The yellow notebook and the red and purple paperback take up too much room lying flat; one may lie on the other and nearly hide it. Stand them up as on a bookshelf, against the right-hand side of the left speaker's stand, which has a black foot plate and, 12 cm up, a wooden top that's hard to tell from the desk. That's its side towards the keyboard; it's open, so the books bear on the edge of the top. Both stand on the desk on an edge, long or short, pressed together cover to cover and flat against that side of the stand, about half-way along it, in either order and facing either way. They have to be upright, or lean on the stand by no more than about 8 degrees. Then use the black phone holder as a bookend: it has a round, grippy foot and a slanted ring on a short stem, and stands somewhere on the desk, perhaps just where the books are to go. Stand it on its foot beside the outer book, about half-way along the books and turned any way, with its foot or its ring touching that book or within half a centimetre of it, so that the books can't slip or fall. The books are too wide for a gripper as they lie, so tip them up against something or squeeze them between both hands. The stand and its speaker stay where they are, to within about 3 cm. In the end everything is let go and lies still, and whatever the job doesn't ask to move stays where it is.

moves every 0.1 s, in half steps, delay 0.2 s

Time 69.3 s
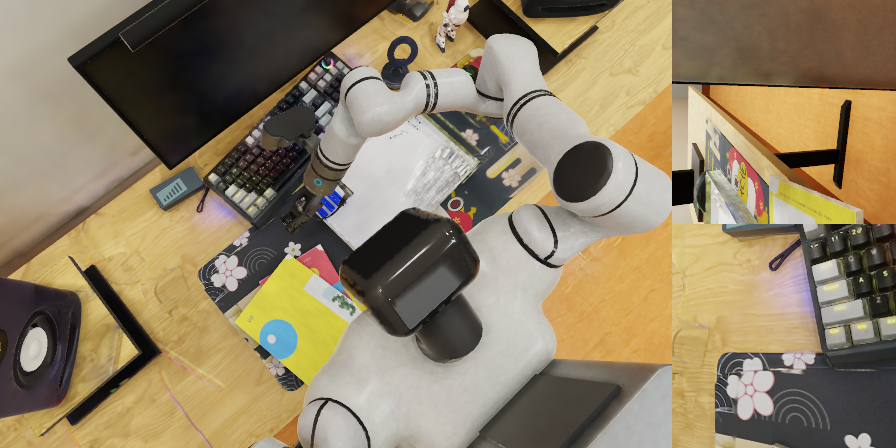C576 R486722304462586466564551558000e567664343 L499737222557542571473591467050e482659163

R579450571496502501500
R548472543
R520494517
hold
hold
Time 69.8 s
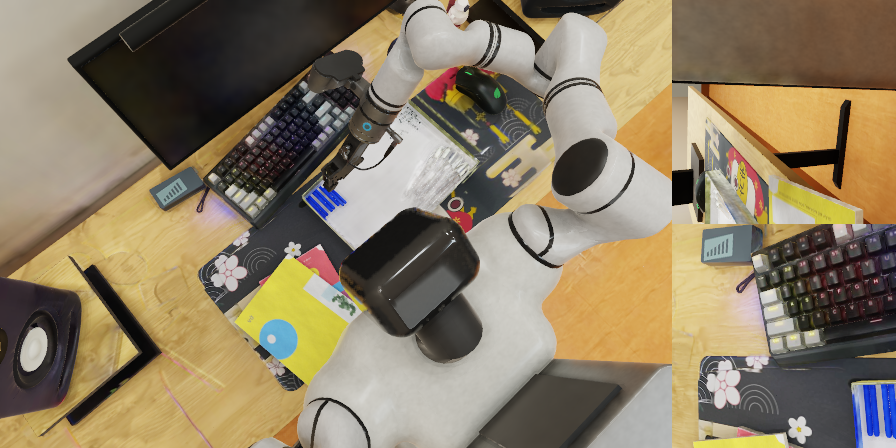C576 R501712319460585465563553556000e584659347 L499737222557543571473590467050e482659163

hold
L510508513
L520514526501498499500
L525516534
L525516534501496499500
L524516536
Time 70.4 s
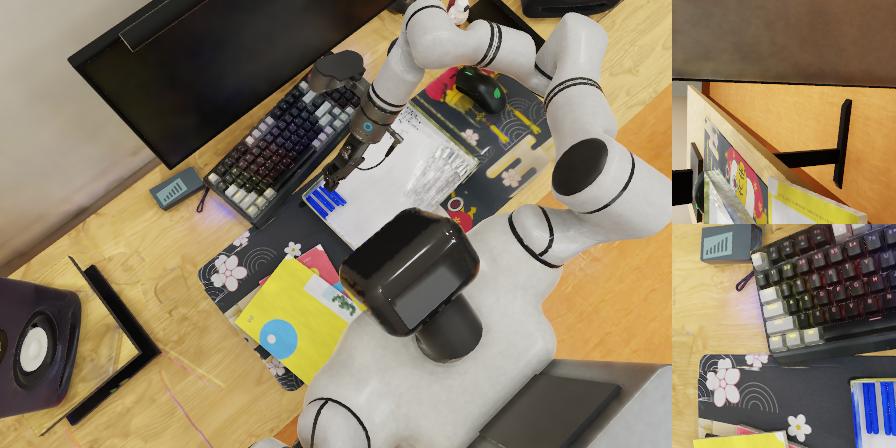C576 R502712319460585464563553556000e584659347 L502739225557542571474591467050e483660163

L525518534501496499500
L515494521
L507472507
L499468496500498500489
L496474493500498500489
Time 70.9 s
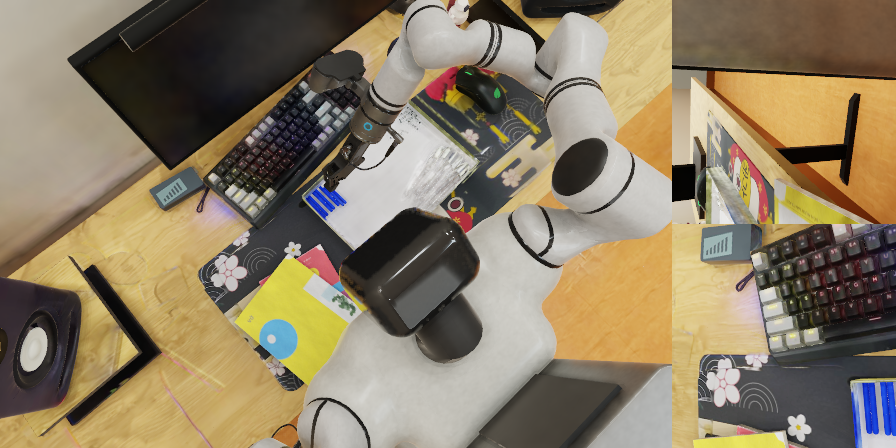C576 R502712319460585464563553556000e584659347 L507740232555541573475591468050e487662164

L499472496500500500483
L499468499500500500488
L499468501500498500482
L501466501500498500488
L504464504500500500483
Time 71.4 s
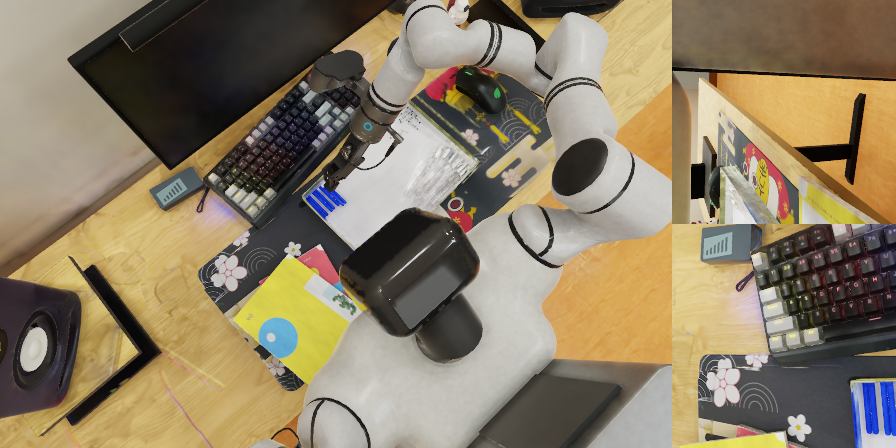C576 R502712319460585464563553556000e584659347 L507732232555541573475591468026e489655160

L507464507499500501489
L504480504499500501484
L501494499499500499490
L499500499500500500493
L499498499500500500493
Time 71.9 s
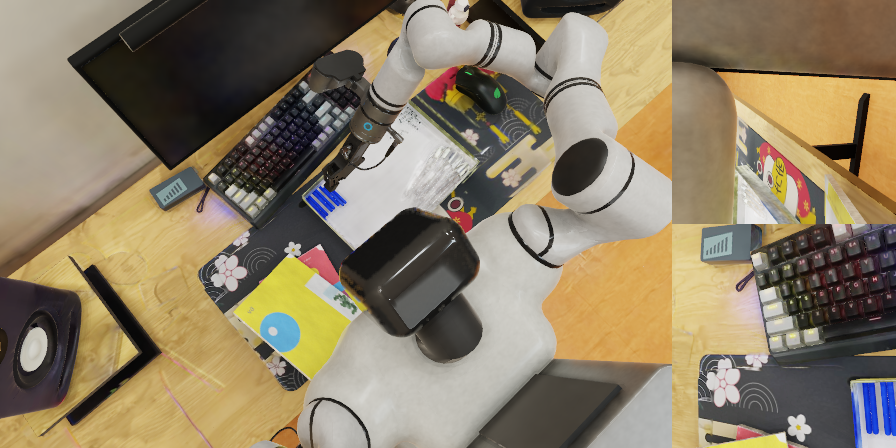C576 R502712319460585464563553556000e584659347 L508726233555541573475591467008e490650158

L500498500500498500493
hold
hold
hold
hold
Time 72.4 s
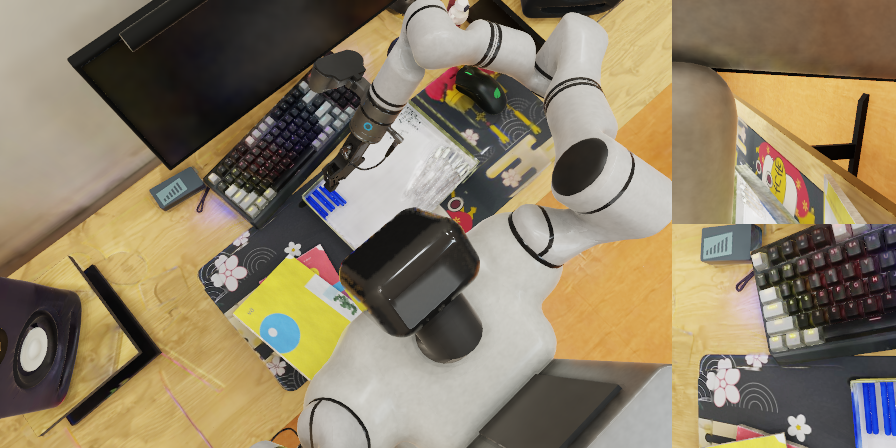C576 R502712319460585464563553556000e584659347 L508726233555541573475591467008e490649158

L465492510
L431482518
L412474522
L418468519499504501493
L416456521489506511493
L418446522479508521493
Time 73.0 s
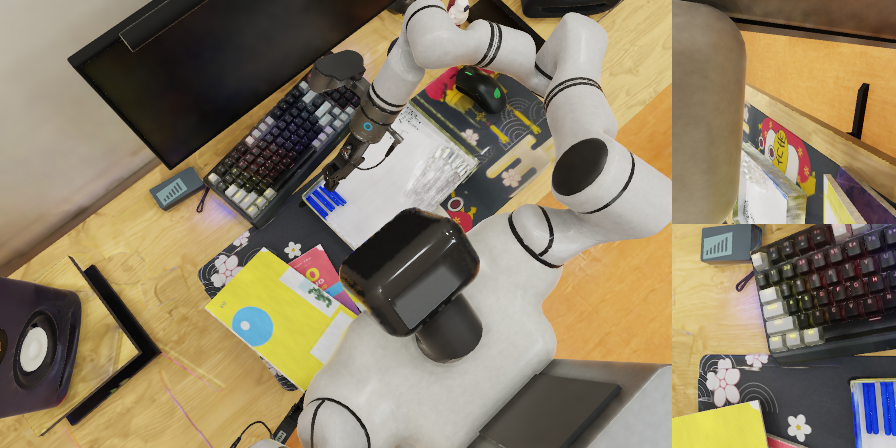C576 R502712319460585464563553556000e584659347 L494722237554542573476591466008e482648158

L416442521477508525493
L415444516476508524493
L414446518476508524493
L415448519474510525493
L412458519472510528493
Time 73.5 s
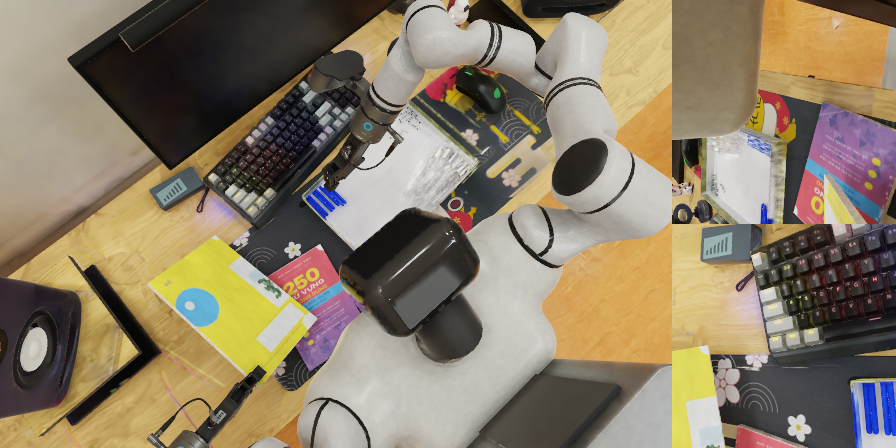C576 R502712319460585464563553556000e584659347 L472708243549562561460578452008e466632160

L412464519470512532493
R476528476500504500500 L409474516467512535493
R454556450500510500500 L408478518466512537493
R441564432499508501500 L405482518466512539493
R438562434500508503500 L404482522467514538493
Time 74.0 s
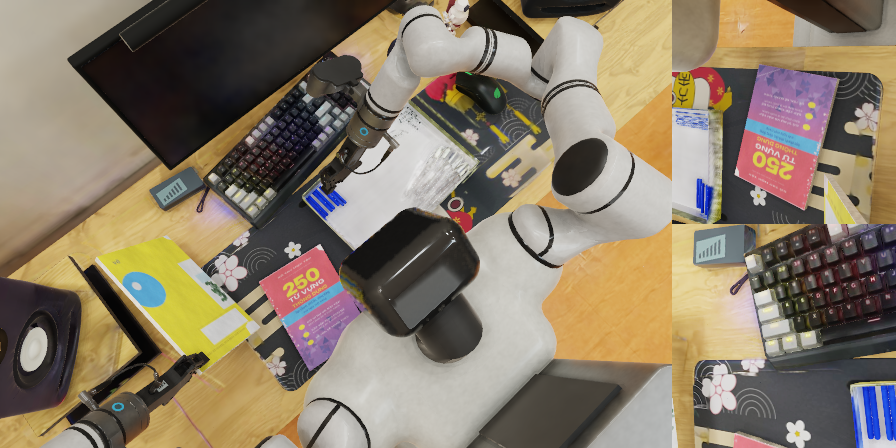C576 R499716317460585466566552554000e582661346 L451699247535586537440551438008e449613173

R438562434500510503500 L399492520469514537493
R440562433500510503500 L395500525473512535493
R438562434500508503500 L424522516483510522493
R438560434499508501500 L452538508491506511493
R462532456 L479536496
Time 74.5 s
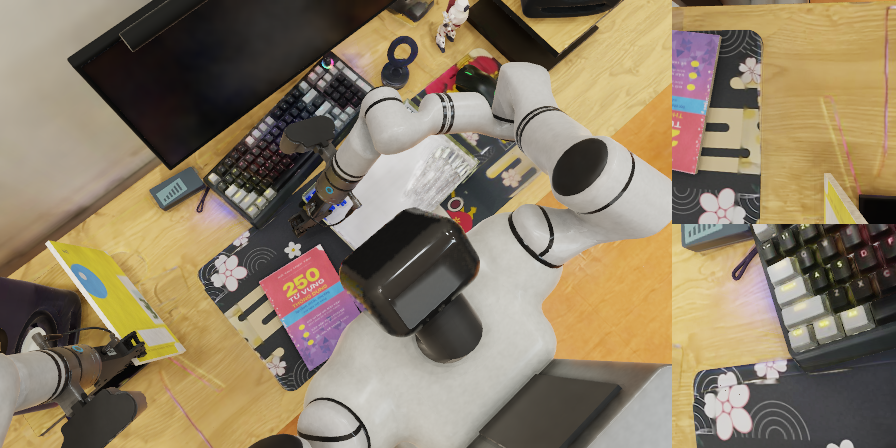C576 R485733302457585471571552548000e572673337 L427699250509599508425512434008e436610192

R485506479 L490522501
R494498497 L494510503
R497498497 L496504501
R497498497 L494500500
R497498497 L494500500
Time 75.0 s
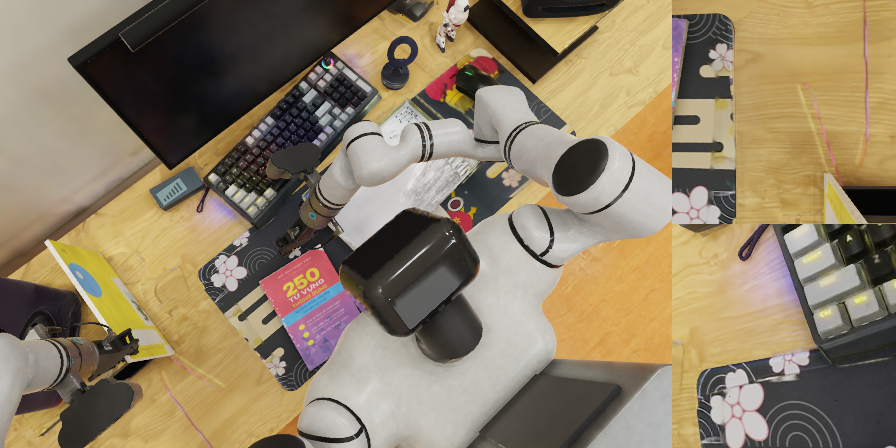C576 R479739295456585471572553545000e566677331 L424705250506600505424508436008e433614195

L494500500
L494500503
L496500501
hold
hold
hold
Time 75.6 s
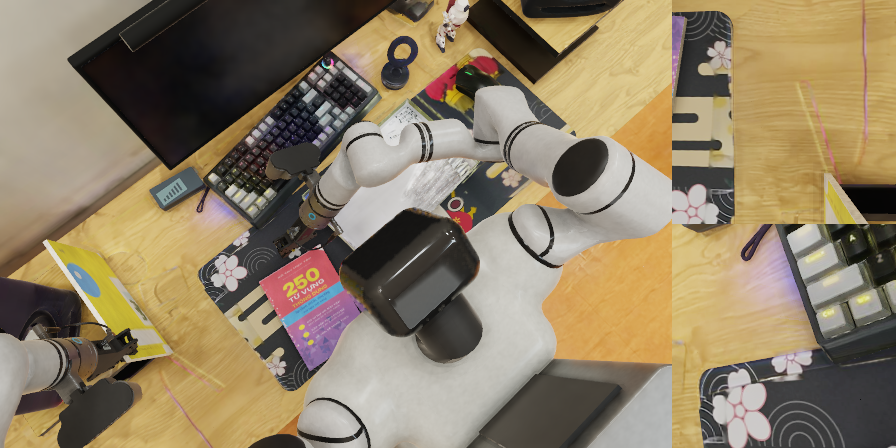C576 R479739295455585471572553545000e566677331 L423705250506600505424508435008e433614195

L497506500
L496510501
L497510500
L500508500
L500508500
L501510499
L501510499
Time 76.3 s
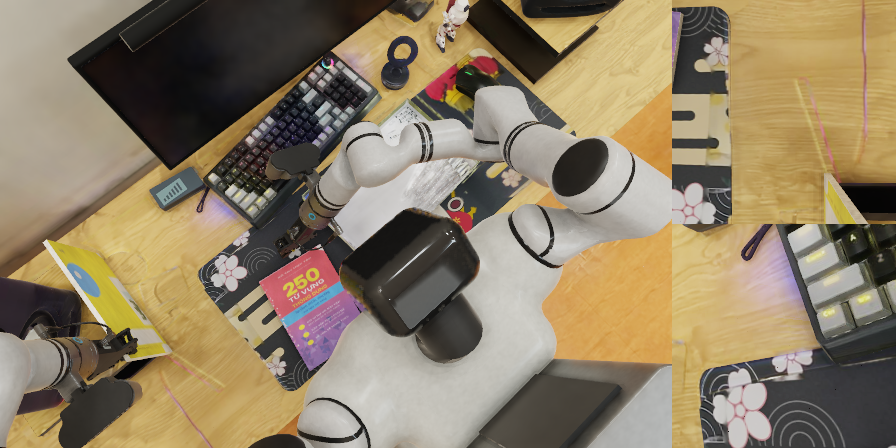C576 R479739295455585471572553545000e566677331 L422707250506600505424508435008e433615196

L501508499
L501508499
L501506499
L500500500
hold
L501498499
hold
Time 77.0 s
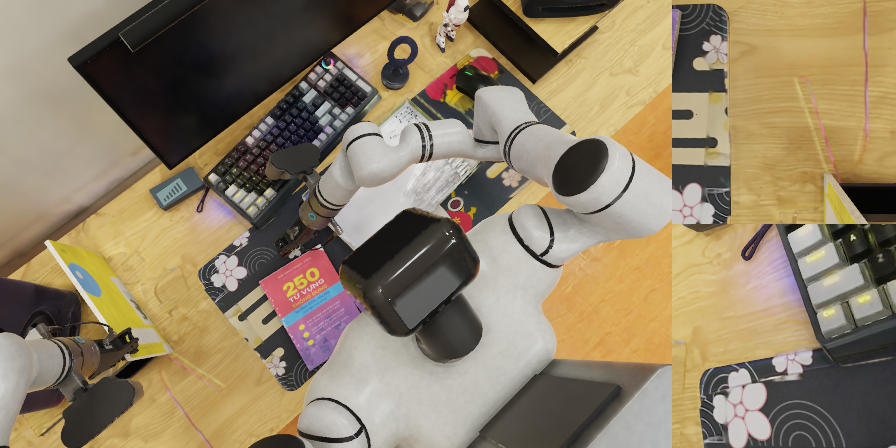C576 R479739295455585471572553545000e566677330 L422708251506600505424508435008e433616196

hold
R500510500 L501498499500500500514
R500520500 L501498499500500500513
R503522500 L501496499500500500511
R501518501 L503494497
R501514501e501492510 L500486497
R501510501e500490514 L500478497
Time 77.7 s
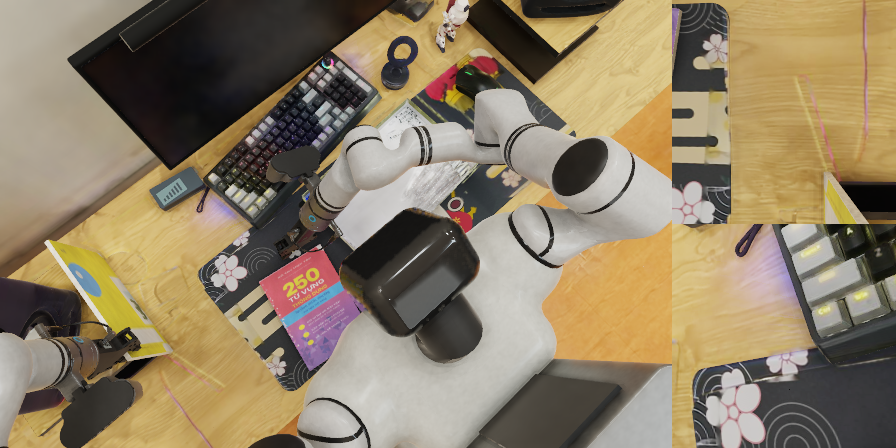C576 R478742294455585471571553546000e567678330 L422707251505600506424508435020e433615196

R501504504 L497466497
R501502504 L497458497
R507502493 L520460489
R513502485 L544464482
R521502470e510502499 L577492469513500485513
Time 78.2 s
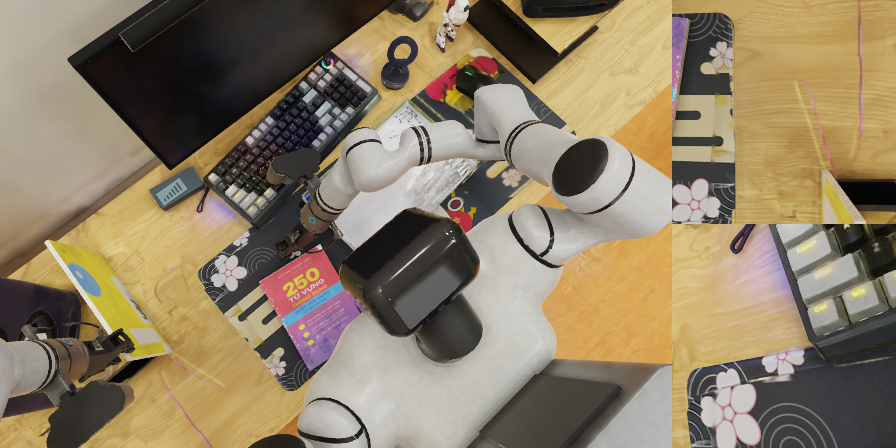C576 R479744294455585471571553546000e567677331 L423700250506600506424508435020e435611194

R526502463e511504497 L592516465527498468513
R526502461 L601532448527492459521
R526502463 L602532453530490459514
R527502459 L601536451527492462513
R526504461 L599540453523492466507
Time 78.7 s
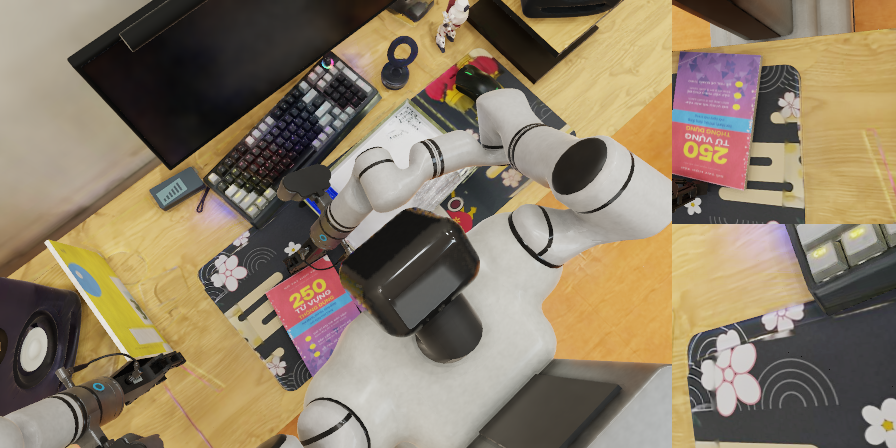C576 R483744286455585471571553546000e570679329 L444700243526593524427536441040e446606179

R527504459 L599540456521494470500
R527502459 L597542455519496473500
R520500469e501502499 L597542455519496473500
R514502480e499496507 L592544454520498475500
R506502494 L591544455520498475500
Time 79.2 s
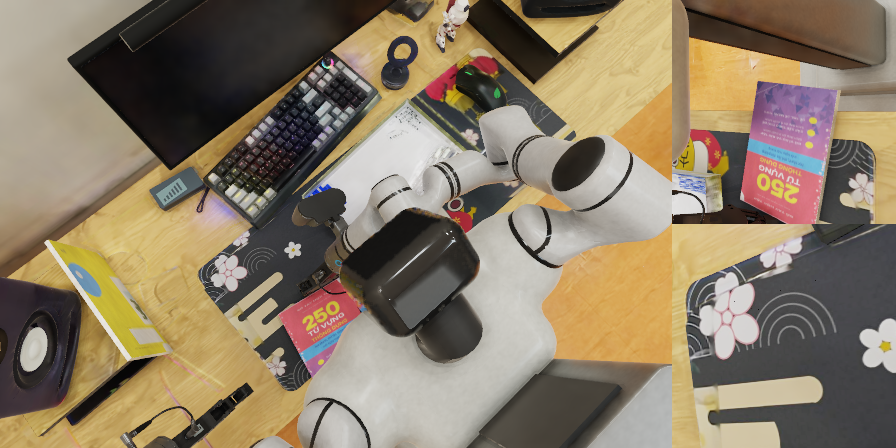C576 R490744275455585471572553545000e572682325 L468710231548577542441564450050e458617165

L589544460520496475500
R498462521503494500514 L581550471523498478500
R495422544504490499506e468458556 L572558482526500480500
R515420578513466499507e475424589 L558568499530502482500
R545438597521442496500 L548574509534504483500
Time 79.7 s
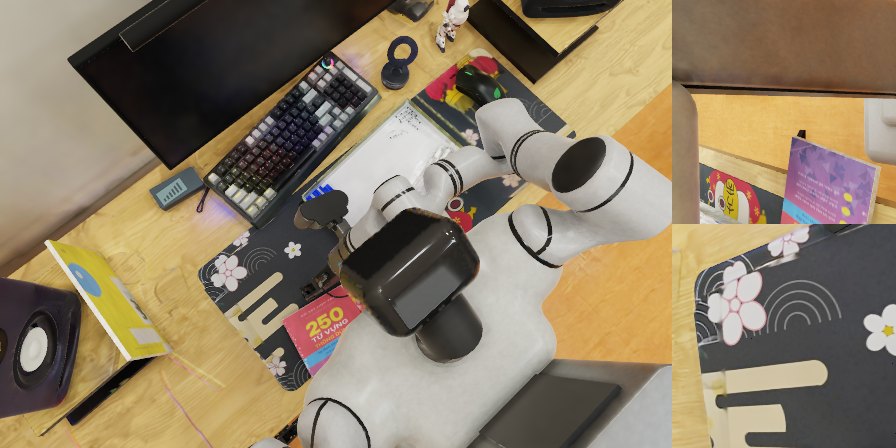C576 R490738276456585470570553547005e571678329 L490723220562557554456582464050e469636159

R556444614524438493511 L530554519523502489500
R553442614523440495509 L518528521507500493500
R553442614523440495513 L504512510
R554442612523440495508 L503506500
R554450612523440495512e503436523
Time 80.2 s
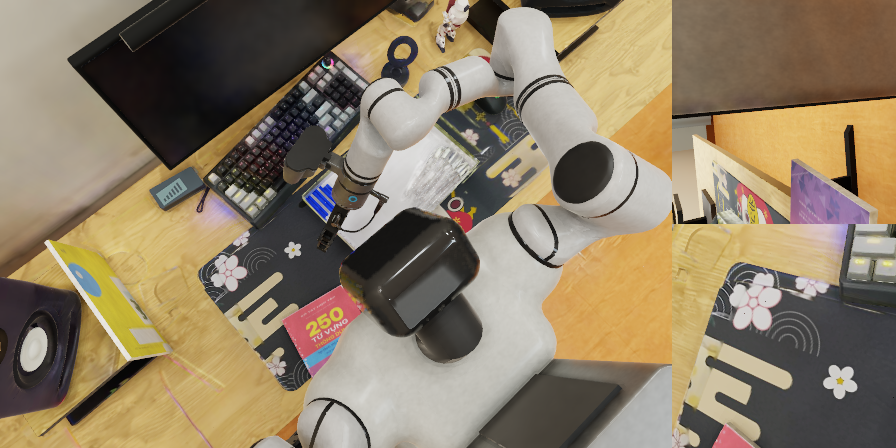C576 R501722299475591467535540585017e568655349 L497736220567541562463591479050e471658165

R554458612521440493508e501448516
R556470611521438493506
R554476615523436495500
R556488619523438495500
R557496621523438495500
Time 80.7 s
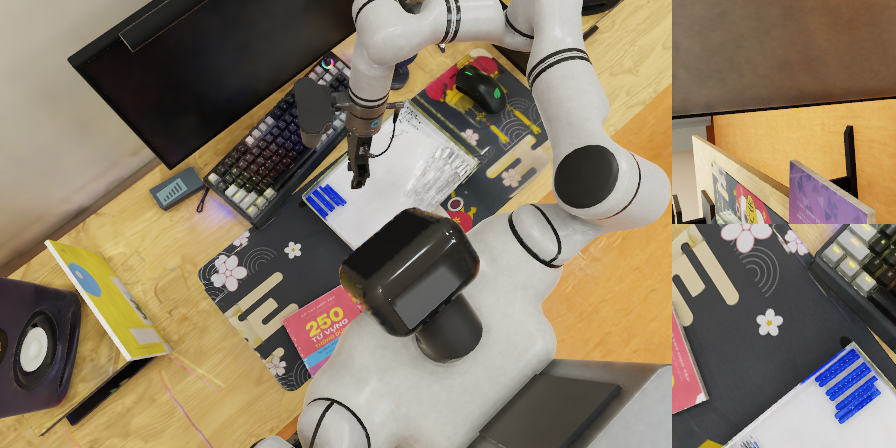C576 R514711327495597477479521595031e569639355 L498736220567541562463591479050e471658166

R558500622523438495500
R558502619523438495500
R560504621523440495500e541494502
R558502622524440496500e548498500
R560502621523440495500
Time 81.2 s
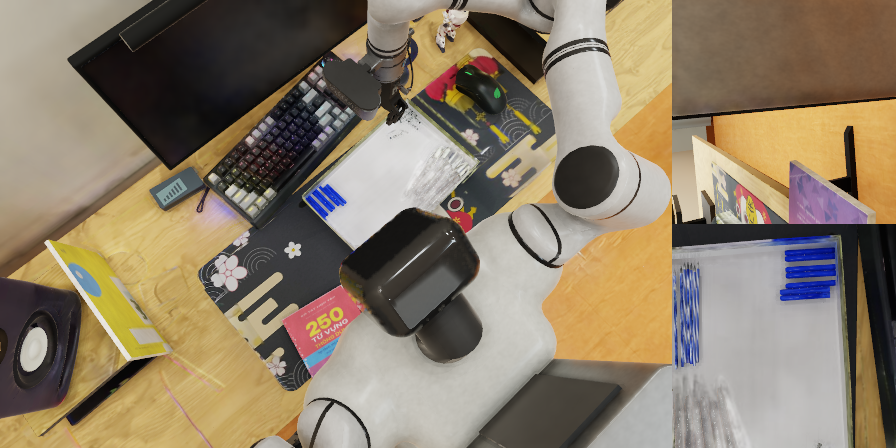C576 R528711357507600499427506568031e575632356 L498736220567541561463591479050e471659166

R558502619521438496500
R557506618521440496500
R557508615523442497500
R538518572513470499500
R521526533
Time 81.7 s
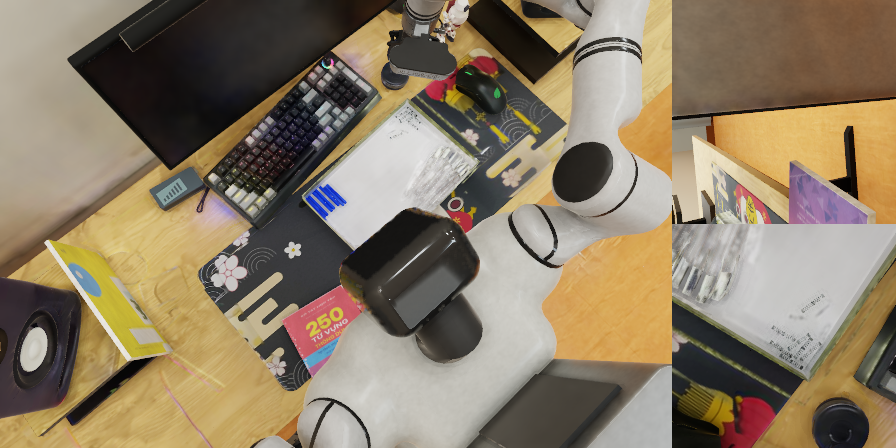C576 R541712388503597522401500514031e588631355 L498736220567541561463591479050e471659166

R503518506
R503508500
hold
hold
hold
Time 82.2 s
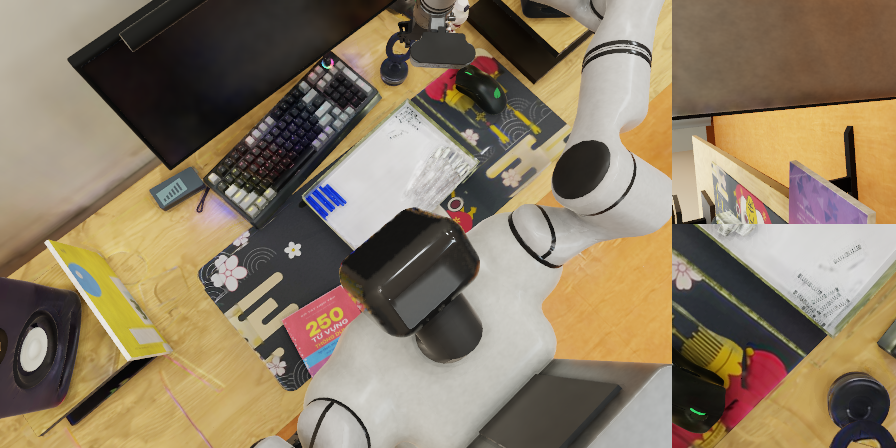C576 R545716394502597526400500507031e593632354 L498736220567541561463591479050e471659166

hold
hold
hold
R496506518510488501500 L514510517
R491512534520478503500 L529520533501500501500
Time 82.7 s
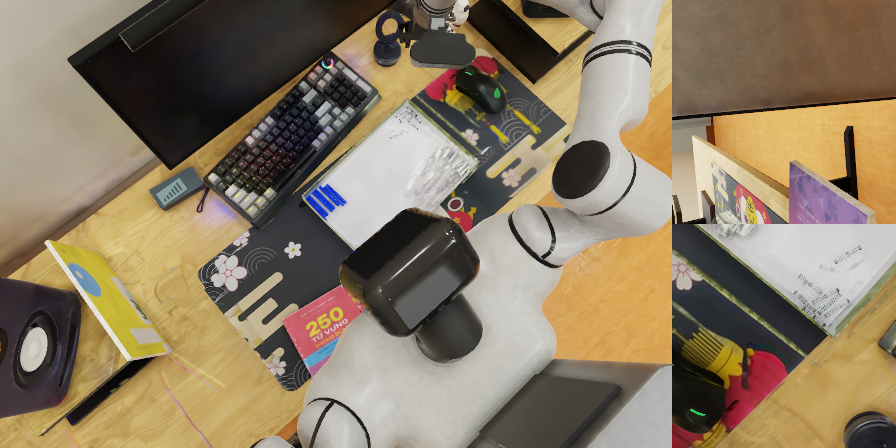C576 R545716394502597526400500507031e594633354 L498736220567541561463591479050e471659166

R491514537524474502500 L538522541
R493514538524474502500 L538524538
R493514538523474503500 L522506526
R491514537523474503500 L507488510
R491518534523476503500 L497482500501500501490
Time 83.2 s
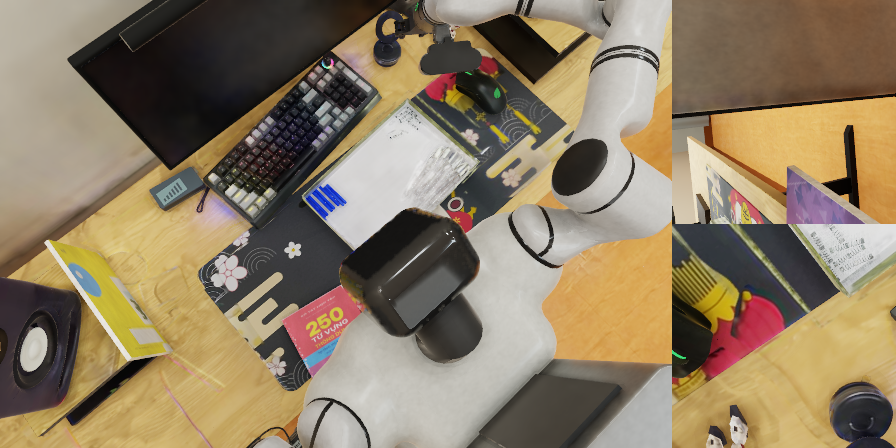C576 R542719403493590542401499486031e598635352 L505741228567542562463590480050e474661166

R491520531520476503500 L493482499501500501490
R491526525510486501500 L496476499500500500483
R493530524 L497474500500498500488
R491518511 L497484500500498500493
R491516508 L499486501500500500488
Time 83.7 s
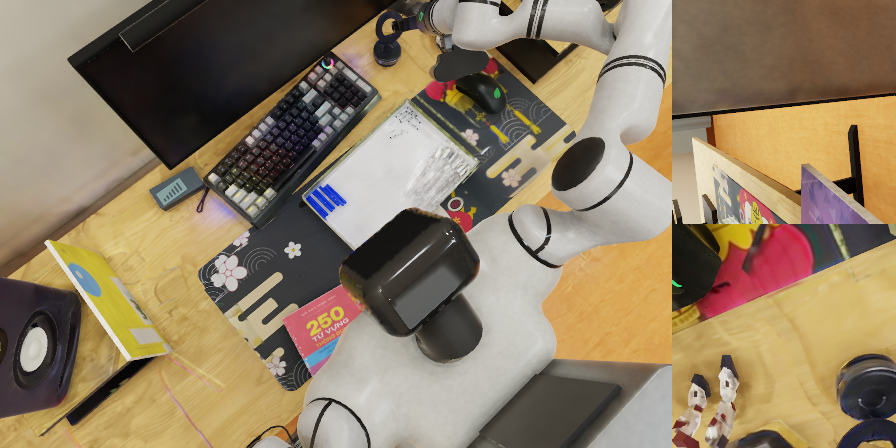C576 R540725412483583553405500469031e603640349 L505736228567541562462590480032e475658164

R493516510 L500484503500500500489
R494518508 L500484503500500500492
R493514507 L500486500
R496508504 L499490501
R496504504 L500490503501498499490
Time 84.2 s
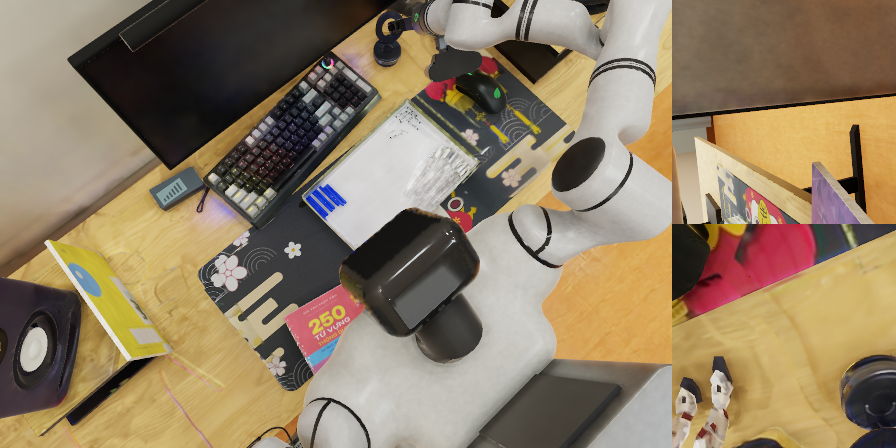C576 R539729414483583553405500469031e600643350 L505733228567542561462590480020e475655162

R496504504 L501486504501498499490
R497506503 L504482504500500500493
R497506503 L503484503
R497502503500500500468 L500492500500500500491
R497500500500500500468 L499496501500500500491
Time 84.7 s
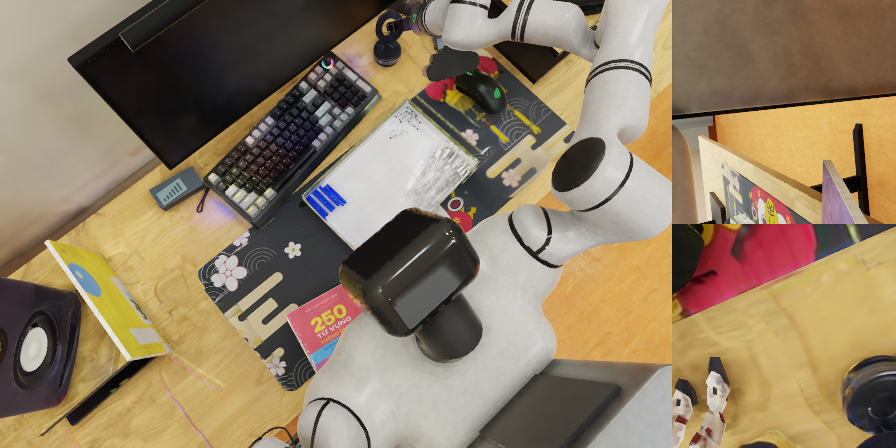C576 R539730415483583553405500469031e599644350 L506731229567541562462590480009e476654161

R500500500500500500480 L499496501500500500492
R501500499500500500480
R501500499500500500480
hold
hold
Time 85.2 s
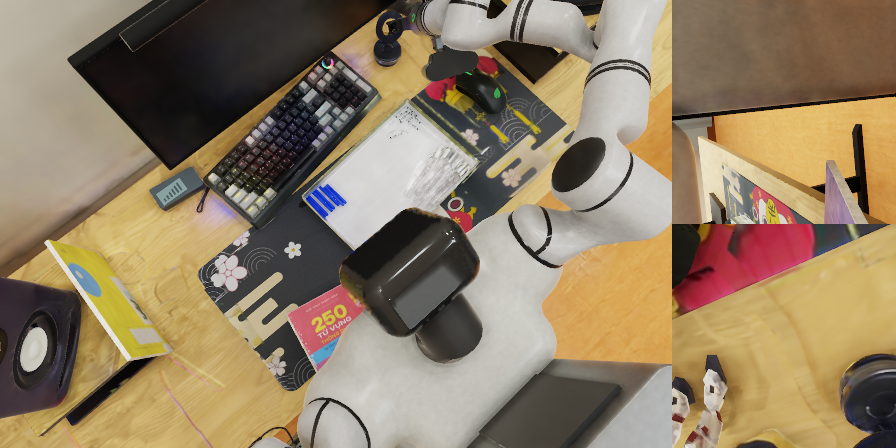C576 R538730416482583553405500469020e599644350 L506730229567542561462590480009e475653161

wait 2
R507486484 L462490510
R513470470 L425480521
R515448449501496499490 L404472528499498504492
R510432434501490499490 L411464526497500506492
R493438428503486500490 L411452532490498518492
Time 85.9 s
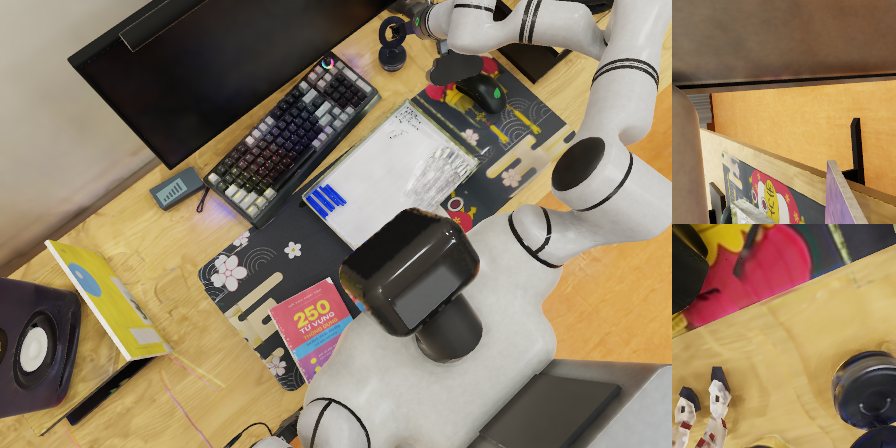C576 R540725408482583552405500468019e603641349 L494727232566542562462590478009e469650162

R481450429503486500490 L411442538484496527492
R443470422503482500490 L411440535480496531492
R416484423503478500490 L409444533477496531492
R390492414501474501490e433550521 L411448538477494534492
R389494416501476501490e419554518 L409456542479494535492
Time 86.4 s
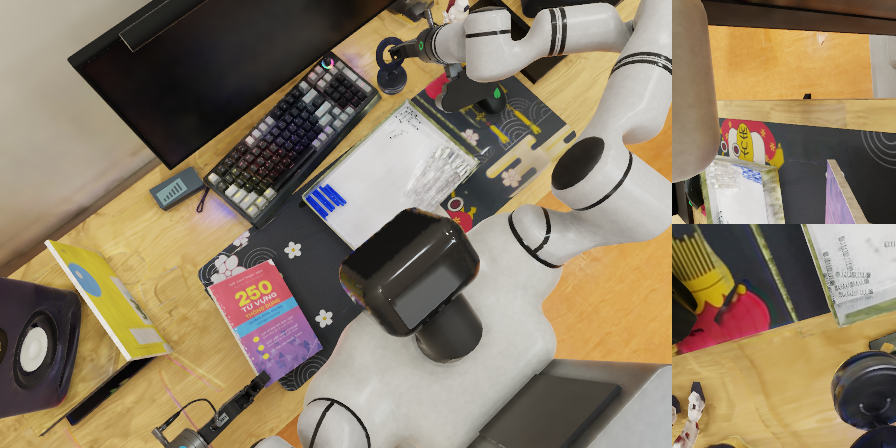C576 R534716389477583550410501456019e605636349 L473714241555560558448579466009e460635163

R386496410500476503490 L411466543474494539492
R386496410500474503490 L408472549471494545492
R386496410500474503490 L408478552471496548492
R388496411500474503490 L405482554471496548492
R389496410500474503490 L401488553474498548492
